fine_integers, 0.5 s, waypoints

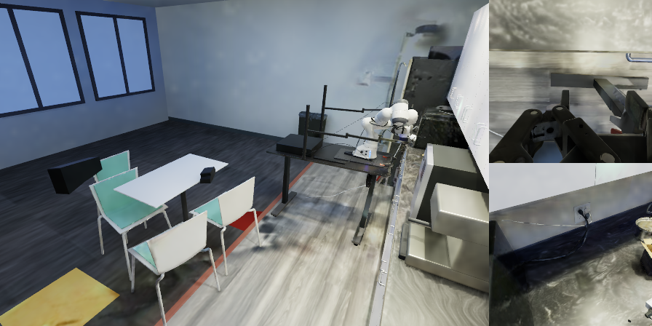R 278 190 63, 10 -1 -99, -2 -100 1, 61. Camera 162 -2722 1048, -46 78 -41, 86 51 0
27842,18962,6289,31305,-332,1623,6084

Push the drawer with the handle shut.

27932,19183,6380,31383,-377,1607,5974
